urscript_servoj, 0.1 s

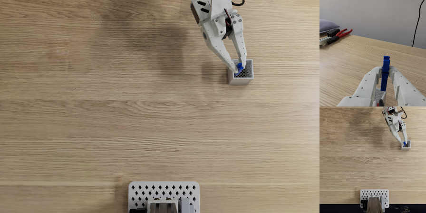R joints -25 21 46 -63 92, 278 134 85, 91 42 -7, 42 -91 -2, 8. Camera 463 3 648, -18 -2 -98, -4 100 -1
servoj([-0.4326, 0.3645, 0.7993, -1.1009, 1.6028])
rq_move(238)

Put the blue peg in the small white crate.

servoj([-0.4447, 0.3552, 0.7892, -1.0947, 1.6057])
rq_move(255)
